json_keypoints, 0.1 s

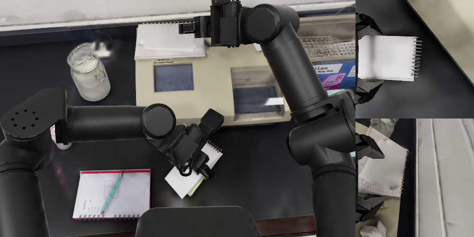R 709 -14 249, 67 39 -64, 31 -92 -23, 83. L 382 -14 19, 16 -13 -98, -61 -79 0, 86. Camera 5 7 859, 54 3 -84, 2 -100 -3
{"right": {"points": [629.4, -60.0, 326.0, 693.4, 33.6, 261.4, 725.3, -61.1, 237.4]}, "left": {"points": [362.4, 1.6, 136.4, 349.5, -56.1, 19.2, 414.2, 28.0, 18.8]}}

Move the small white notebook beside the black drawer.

{"right": {"points": [629.4, -60.3, 326.0, 693.5, 32.9, 261.3, 725.1, -60.5, 237.5]}, "left": {"points": [366.7, -4.5, 136.2, 351.6, -53.5, 18.7, 417.0, 8.5, 19.0]}}
